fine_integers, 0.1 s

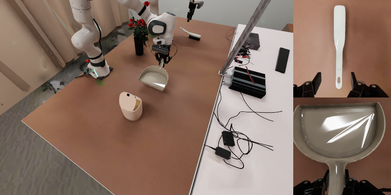R 510 -328 140, -2 -18 -98, -100 4 2, 34. L 464 491 187, 0 0 -100, -9 -100 0, 62. Camera 816 -1084 770, -32 52 -79, 87 49 -3
50979,-32834,14004,20792,-21557,1680,3376,46369,49125,18668,-31362,1351,11,6188

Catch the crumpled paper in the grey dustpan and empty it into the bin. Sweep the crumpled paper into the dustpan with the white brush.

51670,-32021,11969,20909,-21159,2272,3,46367,49113,18667,-31359,1364,14,6172
